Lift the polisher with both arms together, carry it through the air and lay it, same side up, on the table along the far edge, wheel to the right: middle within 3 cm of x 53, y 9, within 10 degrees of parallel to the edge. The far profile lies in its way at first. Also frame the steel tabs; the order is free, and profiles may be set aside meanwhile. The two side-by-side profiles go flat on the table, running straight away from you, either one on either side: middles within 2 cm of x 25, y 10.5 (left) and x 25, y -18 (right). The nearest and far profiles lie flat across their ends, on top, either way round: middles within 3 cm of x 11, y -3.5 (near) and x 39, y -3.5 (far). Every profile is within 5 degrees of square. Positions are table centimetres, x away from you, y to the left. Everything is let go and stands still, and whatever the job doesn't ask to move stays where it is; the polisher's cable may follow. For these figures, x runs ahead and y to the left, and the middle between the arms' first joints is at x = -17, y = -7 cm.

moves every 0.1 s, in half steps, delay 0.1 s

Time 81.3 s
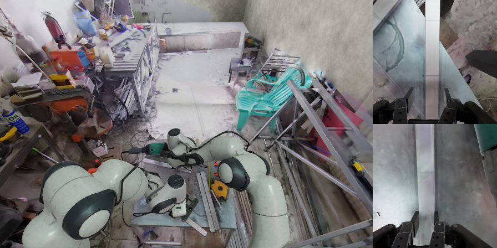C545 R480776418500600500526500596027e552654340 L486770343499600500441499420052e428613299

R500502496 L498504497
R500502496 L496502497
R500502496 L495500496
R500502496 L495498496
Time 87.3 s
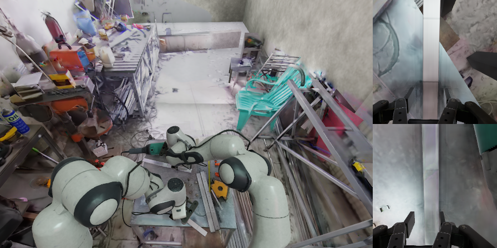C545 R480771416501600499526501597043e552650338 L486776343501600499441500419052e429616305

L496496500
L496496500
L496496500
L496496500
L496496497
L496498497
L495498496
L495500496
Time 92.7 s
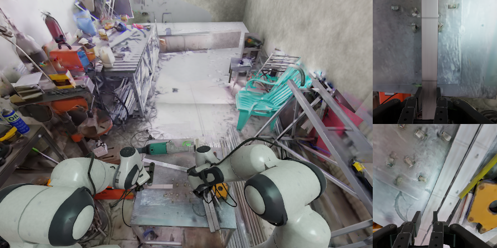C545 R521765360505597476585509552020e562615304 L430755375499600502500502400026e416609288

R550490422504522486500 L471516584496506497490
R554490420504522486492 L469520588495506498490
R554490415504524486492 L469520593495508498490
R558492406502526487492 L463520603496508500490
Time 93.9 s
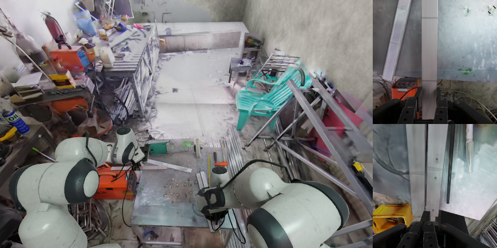C545 R535769326502594467597506524001e557609283 L420755405500600501501501400026e409616309

R527512450507510487499 L486522528498506501490
R524512461508510489499 L487522521498506501490
R521514463506510490499 L487522514498506501490
R520514466506510490499 L487520514498506501490
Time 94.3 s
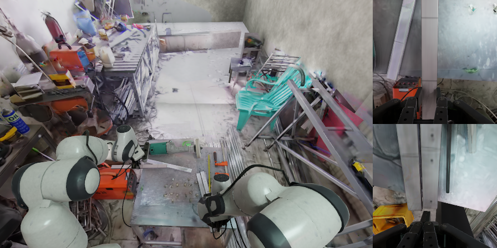C545 R537772320502595468598505521001e557609281 L419755408501600500501500400026e408618312

R516510471504508491499 L487520514498506501490
R512512477504506491499 L487520514498506501490
R510514481502506492499 L489518513498506501490
R509520483502506492499 L494514510
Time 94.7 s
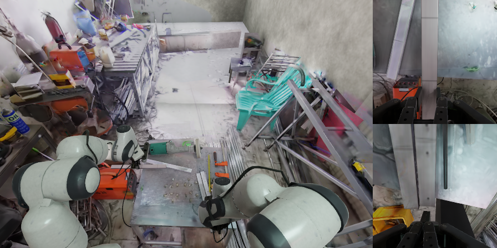C545 R538773318503595469598503520001e557609282 L418756408500600500500500400026e408618313

R508524482502504492499 L498508508
R508524482501504493499 L502502503
R511520483501504493499
R512514484501504493499 L501494497
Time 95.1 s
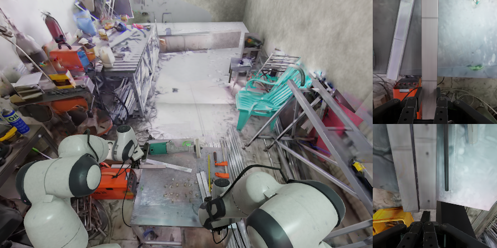C545 R537775318503595469598503519001e557609284 L417758410500600499498499400026e407620315

R516508487501502493499 L503494496
R517506489501502493499 L502496495
R517504489501502493499 L502496495
R517504489501502493499 L502496495
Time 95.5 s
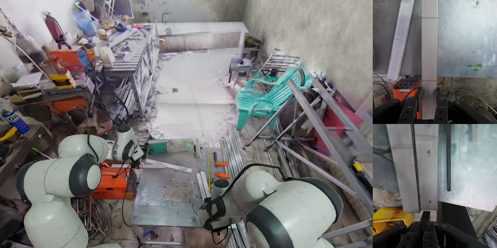C545 R537776317503595469598503519001e557609286 L417758410500600500498500400026e407620315

R515504490502504495499 L502496495
R511504491 L502496495
R507502496 L502496495
R504500500 L500496496
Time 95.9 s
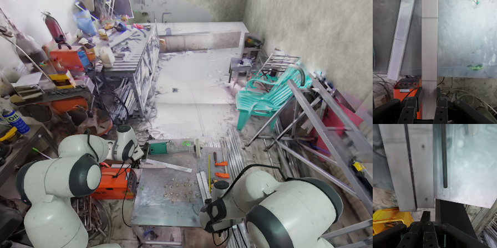C545 R538777316505595469598501518001e557609286 L418758410500600500498500400026e407620315

L500496496
R502498503 L500498496
L500500496
L500500496
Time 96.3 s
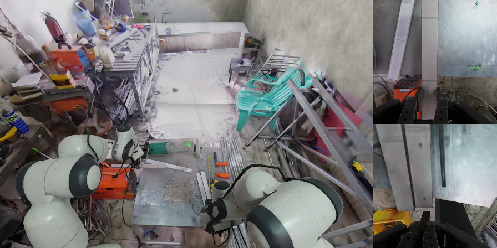C545 R539777316505595469599500517001e557609286 L418757410500600500498500400026e407619315

L500502496
hold
hold
hold
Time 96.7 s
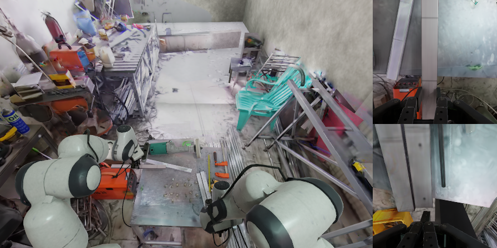C545 R539777316505595469599500517001e557609286 L418758409500600499498499400026e407619315

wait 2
R497500511500496500499
R495502519
R491504525
R488504527
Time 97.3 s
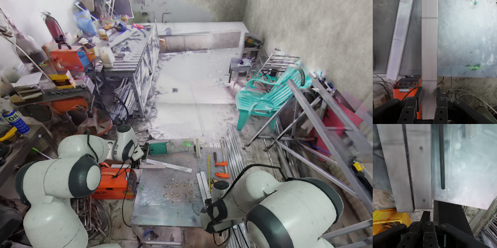C545 R539777317506595470598500520001e557609286 L418758409500600499498499400026e407619314

R487506518
R489508509
R478510498494502501499
R468510495494502501499
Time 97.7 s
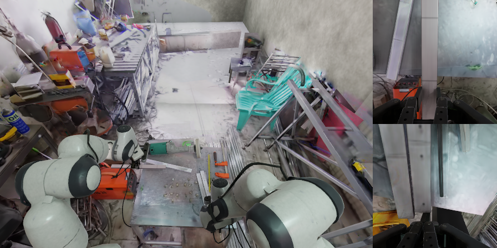C545 R539776320507596472598499520001e558610287 L418758409500600499498499400026e407619314

R457508492494502501499
R446508489493502504499
R439506486495502503499
R437506485495502503499
